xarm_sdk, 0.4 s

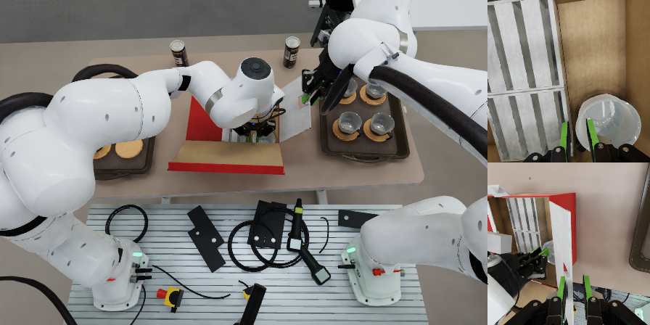R 382 -211 221, -8 35 -93, -8 -93 -35, 25. L 344 -48 76, 1 0 -100, -8 -100 0, 24. Camera -151 -9 959, 42 0 -91, -4 -100 -1
right.set_servo_cartesian([381.8, -211.1, 220.6, -159.6, 5.8, -2.5])
right.set_gripper_position(241)
left.set_servo_cartesian([344.3, -48.3, 75.7, 180.0, -0.3, -4.5])
left.set_gripper_position(231)

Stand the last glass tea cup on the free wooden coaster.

right.set_servo_cartesian([381.8, -211.2, 220.5, -159.6, 5.8, -2.5])
right.set_gripper_position(234)
left.set_servo_cartesian([344.5, -48.9, 74.0, 180.0, -0.3, -4.5])
left.set_gripper_position(0)
